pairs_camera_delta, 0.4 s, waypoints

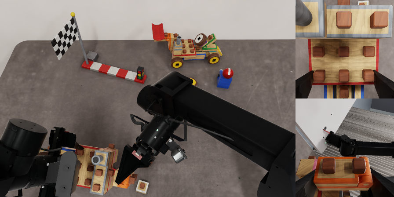R -53 169 499, -62 78 -7, -10 -17 -98, 63. L -171 160 534, 36 20 91, -16 98 -15, 77. Camera 714, 0 -58 -81

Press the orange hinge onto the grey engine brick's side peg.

R: position x=-11 y=-1 z=+3 rotation rx=+0.0 ry=-0.3 rz=-0.5 grip=-13 | L: position x=+0 y=+0 z=+0 rotation rx=+0.1 ry=+0.0 rz=-0.1 grip=-13
